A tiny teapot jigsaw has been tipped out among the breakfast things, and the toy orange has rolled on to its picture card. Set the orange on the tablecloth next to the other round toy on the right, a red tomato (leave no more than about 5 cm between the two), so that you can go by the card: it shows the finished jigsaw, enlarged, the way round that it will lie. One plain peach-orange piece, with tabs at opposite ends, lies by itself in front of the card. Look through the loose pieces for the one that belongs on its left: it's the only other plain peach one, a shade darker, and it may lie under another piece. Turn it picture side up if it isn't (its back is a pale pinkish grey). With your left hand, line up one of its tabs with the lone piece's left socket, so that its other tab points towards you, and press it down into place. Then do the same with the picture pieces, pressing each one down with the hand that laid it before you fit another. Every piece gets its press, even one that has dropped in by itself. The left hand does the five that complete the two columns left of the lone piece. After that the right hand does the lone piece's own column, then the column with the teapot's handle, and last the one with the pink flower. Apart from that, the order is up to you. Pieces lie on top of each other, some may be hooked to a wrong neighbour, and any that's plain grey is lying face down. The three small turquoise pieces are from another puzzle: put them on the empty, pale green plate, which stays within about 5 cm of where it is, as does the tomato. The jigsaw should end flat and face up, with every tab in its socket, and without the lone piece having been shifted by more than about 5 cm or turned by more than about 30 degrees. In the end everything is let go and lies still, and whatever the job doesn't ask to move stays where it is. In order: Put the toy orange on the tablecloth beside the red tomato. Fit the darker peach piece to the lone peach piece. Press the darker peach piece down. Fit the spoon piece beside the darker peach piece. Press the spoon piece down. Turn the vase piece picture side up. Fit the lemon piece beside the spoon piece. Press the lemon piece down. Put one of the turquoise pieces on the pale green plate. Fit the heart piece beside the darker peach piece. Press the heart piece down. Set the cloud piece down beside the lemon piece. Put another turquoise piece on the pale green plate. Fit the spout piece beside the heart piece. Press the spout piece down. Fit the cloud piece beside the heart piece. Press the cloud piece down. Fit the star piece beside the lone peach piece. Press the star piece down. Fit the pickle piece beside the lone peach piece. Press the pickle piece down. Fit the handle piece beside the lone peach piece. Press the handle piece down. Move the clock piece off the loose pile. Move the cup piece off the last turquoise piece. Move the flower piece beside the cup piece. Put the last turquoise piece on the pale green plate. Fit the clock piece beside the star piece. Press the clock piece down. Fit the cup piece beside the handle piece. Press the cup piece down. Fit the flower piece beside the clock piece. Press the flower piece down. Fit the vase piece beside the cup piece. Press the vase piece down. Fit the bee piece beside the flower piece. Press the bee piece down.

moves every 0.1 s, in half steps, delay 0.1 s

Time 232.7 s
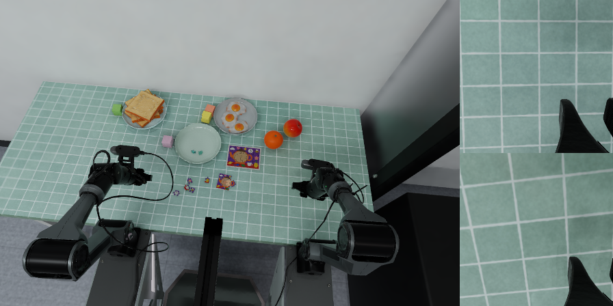C563 R574742333503599512598499480029 L424732346504594534599500490029

R503504508
R501504508
R501504508
R501502506
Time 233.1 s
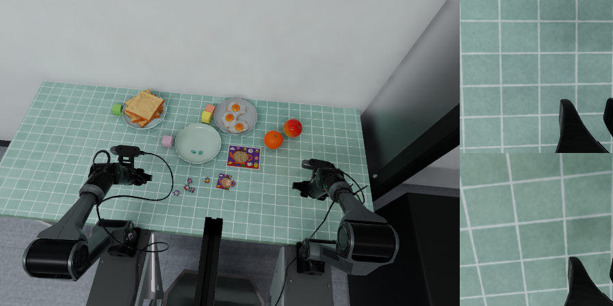C563 R574742334503599512598499481029 L424732346504594534599500490029

R502502504
R502502502
hold
hold
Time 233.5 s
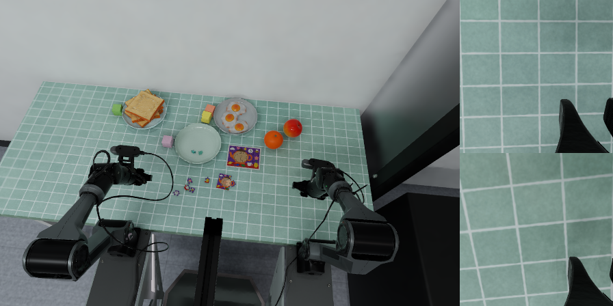C563 R575742334503599513598499481029 L424732346504594534599500490029

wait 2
R474490497506502499500
R451482493510502501500
R441478490512504503500
R459482492508504503500
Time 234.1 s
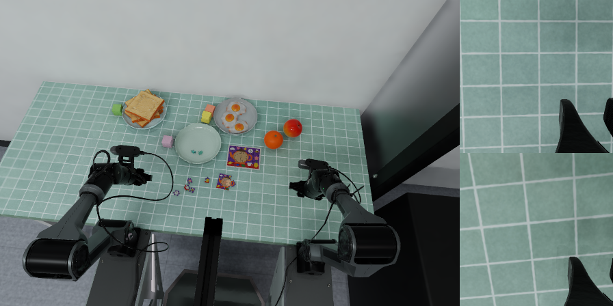C563 R570741334504599515598499481029 L424732346504594534599500490029

R467496491502502502500
R469504489496502500500
R469508487494502499500
R473510489492502499500
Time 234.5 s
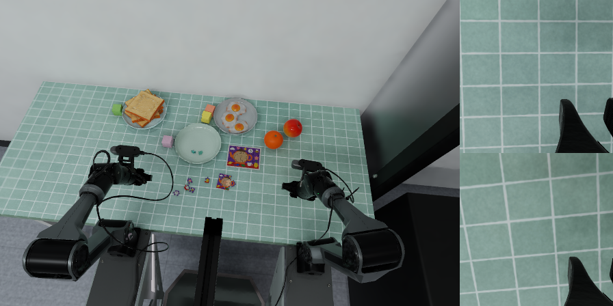C563 R565740334503598518598501481029 L424732346504594534599500490029

R479510488492502499500
R481508490494502499500
R481504492
R481504494494502501500
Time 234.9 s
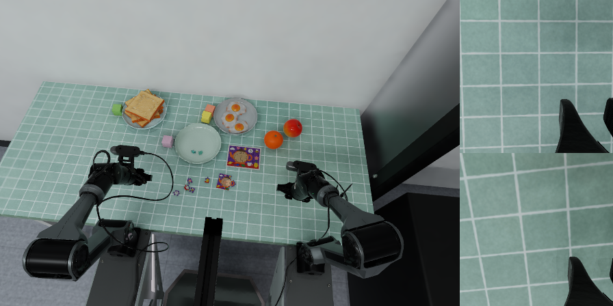C563 R561742332503599515598500481029 L424732346504594534599500490029

R483504494494502501500
R487502495
R492498497
R494498499
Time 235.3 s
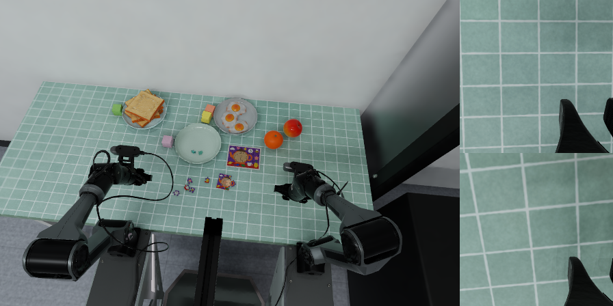C563 R559743332504599514598499481029 L424732346504594534599500490029

R494498499
R496496498
R496496498
R496498498
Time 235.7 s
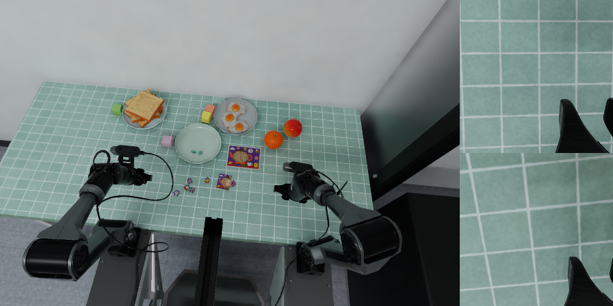C563 R559743332504599514598499481029 L424732346504594534599500490029

hold
hold
hold
hold
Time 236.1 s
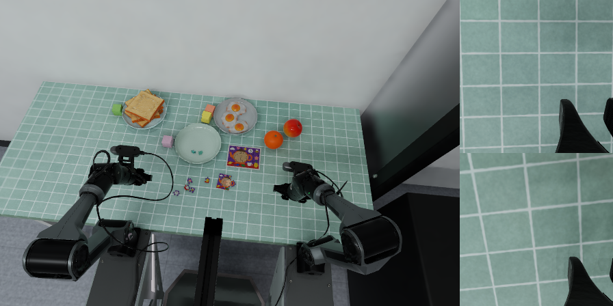C563 R559743332504599513598499480029 L424732346504594534599500490029

R515488525504502500500
R527478552508504501500
R529480551508504501500
R534488557
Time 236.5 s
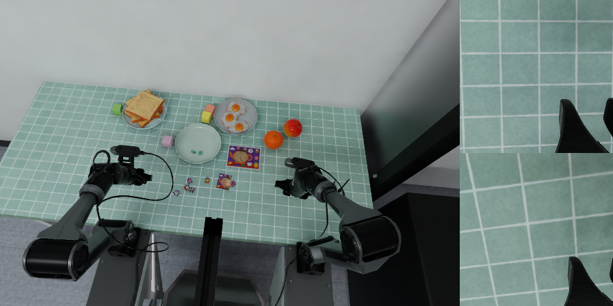C563 R561740336503599516598500478029 L424732346504594534599500490029

R536496561500498498500
R539498565
R536500557
R523500534
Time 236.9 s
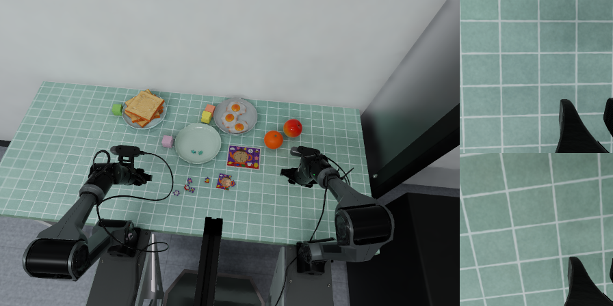C563 R565739345504599516597500478029 L424732346504594534599500490029

R519506526
R518508522498498498500
R518510524496496498500
R518508522
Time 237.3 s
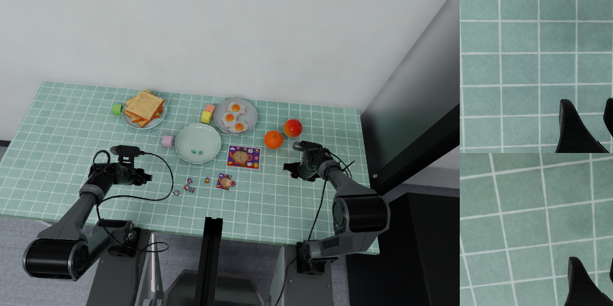C563 R568740351504599515598499478029 L424732346504594534599500490029

R516506519
R514506517
R514506515
R514506515498498500500
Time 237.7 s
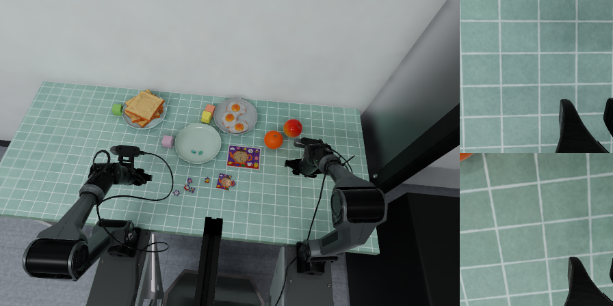C563 R570741354504599514598499479029 L424732346504594534599500490029

R513504513
R509502509
R506502503
R506502501
